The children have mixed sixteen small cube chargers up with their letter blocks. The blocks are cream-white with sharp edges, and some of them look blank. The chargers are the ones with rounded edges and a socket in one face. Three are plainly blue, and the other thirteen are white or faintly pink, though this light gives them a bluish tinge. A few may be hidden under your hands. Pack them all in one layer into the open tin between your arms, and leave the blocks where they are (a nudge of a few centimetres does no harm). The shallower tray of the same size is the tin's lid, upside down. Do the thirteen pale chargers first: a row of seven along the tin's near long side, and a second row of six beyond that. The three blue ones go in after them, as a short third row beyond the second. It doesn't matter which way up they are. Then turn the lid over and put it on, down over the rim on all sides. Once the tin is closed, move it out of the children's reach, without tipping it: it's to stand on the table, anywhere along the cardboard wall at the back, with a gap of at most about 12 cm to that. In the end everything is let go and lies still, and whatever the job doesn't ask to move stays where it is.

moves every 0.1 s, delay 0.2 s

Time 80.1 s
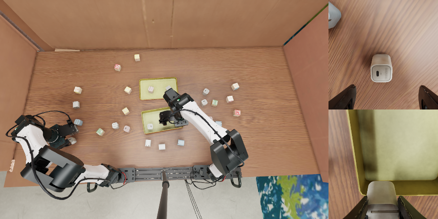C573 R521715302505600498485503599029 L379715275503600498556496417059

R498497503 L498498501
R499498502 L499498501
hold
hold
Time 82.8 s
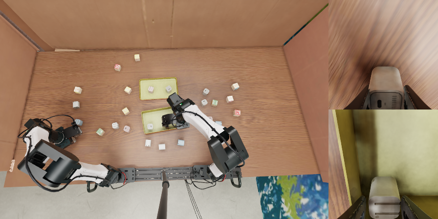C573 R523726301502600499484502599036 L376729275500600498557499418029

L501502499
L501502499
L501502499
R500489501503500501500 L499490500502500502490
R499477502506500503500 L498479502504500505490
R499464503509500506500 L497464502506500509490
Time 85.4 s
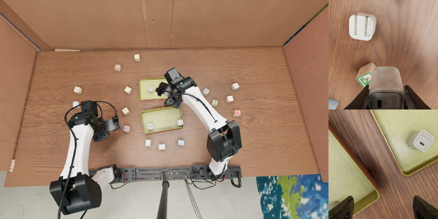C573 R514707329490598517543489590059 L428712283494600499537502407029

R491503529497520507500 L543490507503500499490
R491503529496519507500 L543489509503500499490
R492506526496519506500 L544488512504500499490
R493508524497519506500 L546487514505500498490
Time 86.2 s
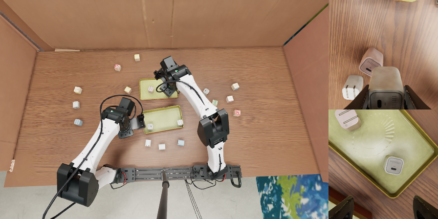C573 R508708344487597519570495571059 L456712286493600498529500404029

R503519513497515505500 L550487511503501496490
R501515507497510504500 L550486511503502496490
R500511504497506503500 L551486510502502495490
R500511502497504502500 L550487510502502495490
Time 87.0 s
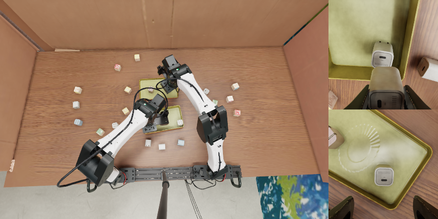C573 R509711349486597522582499558059 L483712292493600498522499403029

R499502500 L521492505501502495490
R499497500 L516496506501503495490
R499496501 L515497507501503495490
R499495502 L514497507502504495490
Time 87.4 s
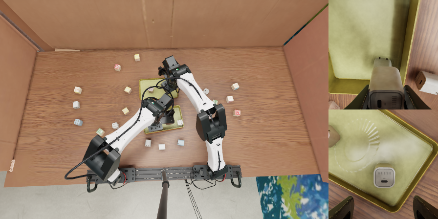C573 R510715348486597519583501556059 L489713293493600497522499402029

R499495502 L515496509503504494490
R499496502 L515495509503504494490
R499498501 L514496508502504495490
L513496507502504495490
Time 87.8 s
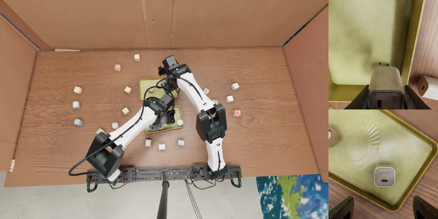C573 R510714348486597519583501556059 L490716294493600496521498402029

L513493507502504494490
L513490506503504494490
L512489506503503494490
L511489506503503495490
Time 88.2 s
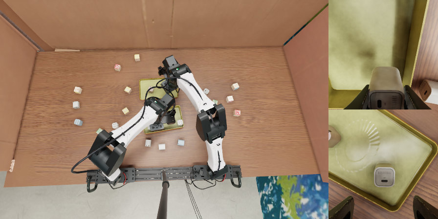C573 R510714348486597519583501556059 L491717294493600495519497402029

L511489505503503495490
L511489505503503495490
L510490505503502495490
L508491504502502496490
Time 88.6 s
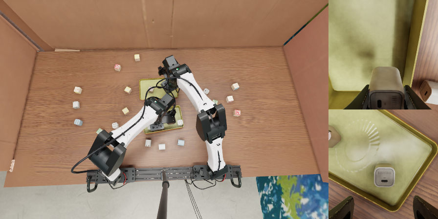C573 R510714348486597519583501556059 L491717295494600496519497402029

L504493502
L502495501
L501496500
L500496500
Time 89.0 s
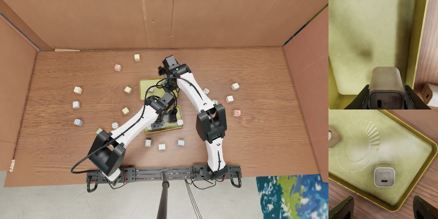C573 R510714348486597519583501556059 L493716296497600497517497401029

L500497500
L500497500
L500497500
hold
hold
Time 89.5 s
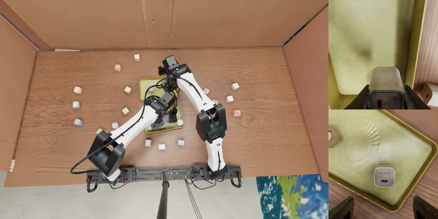C573 R510714348486597519583501556059 L493715296498600497516498401029

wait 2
L499510500
L499521499
L498529497
L493535492497499503490
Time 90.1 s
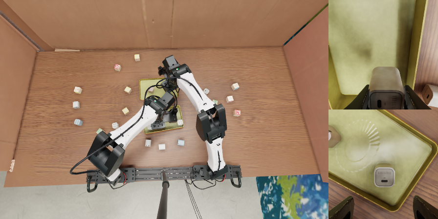C573 R510714348486597519583501556059 L494715297499600499517500401029

L492532492496499504490
L492530491495499505490
R497513507 L485528489495500505490
R494526512500501501500 L477527487495500505490
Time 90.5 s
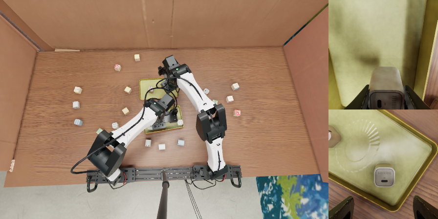C573 R510714348486597519583501556059 L495720298502600502517502401029

R495527511 L478523487495500505490
R499539501496501499500 L478515490496499504490
R500541499497501499500 L480509492
R502537496497501498500 L477508489
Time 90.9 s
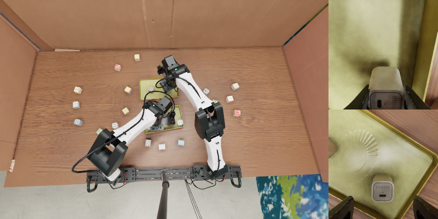C573 R508718352484596522583501556059 L492725295499600499516499401029

R505538490493501497500 L477508487
R505531490493501497500 L482508489
R504525491494501498500 L487508492
R504521491495501498500 L491509494
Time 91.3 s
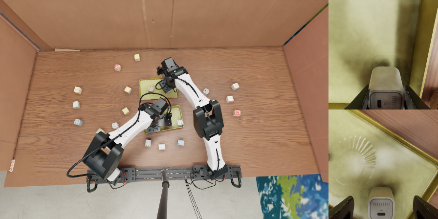C573 R507723354483596523583500557059 L487725293499600499517499401030

R504520491495501498500 L491509494
R504520490495501498500 L491509495
R504520490495501498500 L491509495
R504517492496501498462 L493507496499500502514
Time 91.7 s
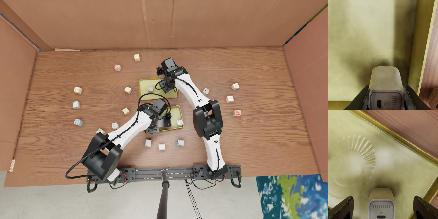C573 R507724354484596523583500557059 L486725293499600499517499401030

R503511495497501499462 L496504498499500501507
R501505498499501500483 L497502499
R500504498499500500493 L498501500
R500504498499500500493
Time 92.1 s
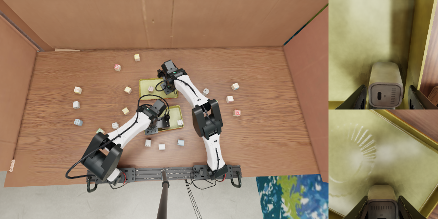C573 R508728352485597520583501556029 L485727291498600498517498401038

R501503499499500500493
R501503499
R501503499
R501503499
R501492499501500500490 L501489501503500498500
R500481499502500501490 L502477503506500496500
R501468498504500501490 L502464503509500493500
R501454497506500502490 L501458502511500493500
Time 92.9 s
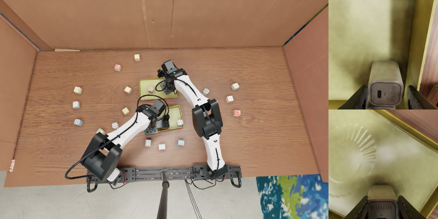C573 R508728352485597520583501556029 L484727291498600498517498401036

R501444494506493502490 L491460499506507497523
R498436493507485503490 L481465497500513501523
R496441488508480504490 L471477500498517503511
R492449483509478505490 L469483505500519501500
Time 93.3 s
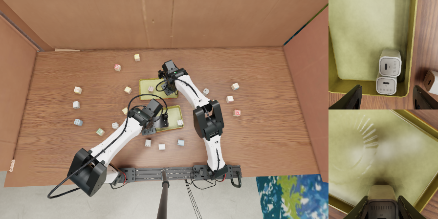C573 R509724349487598517582501557029 L483713291505600507515507401053

R493457480507480504490 L472489503500518500500
R493465477506480504490 L470493499498519501500
R493469473506479504490 L466498494496520502500
R491470474506480504490 L468500493496519502500
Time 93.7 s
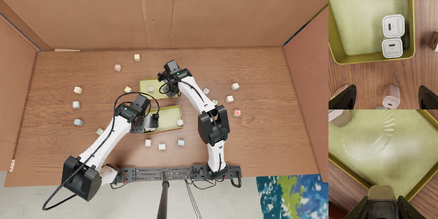C573 R510717343484597515572501570029 L471708293503600507501507400058

R489467470506477505490 L468503494496521502500
R488467466506475505490 L466507494495522502500
R489469475506480505490 L476507494495518502500
R488470473507479505490 L481513495496517501500
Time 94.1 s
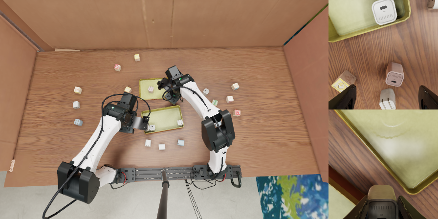C573 R511717332482598510559503581029 L458708292500600504486504401058

R490473467506477505490 L483519496496517502500
R490473459505474505490 L487516496496513501500
R488471459505472506490 L494509498497509501500
R489472459505472505490 L499505499498505500500
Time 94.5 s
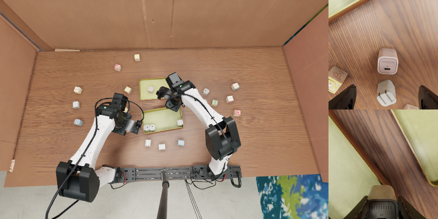C573 R511715321480598505542504590029 L450712290499600500471500404058

R491475461504473505490 L500505499498503500500
R492477470504478505504 L500505499
R494481476504479505490 L500504499
R495484478504480505493 L500504499
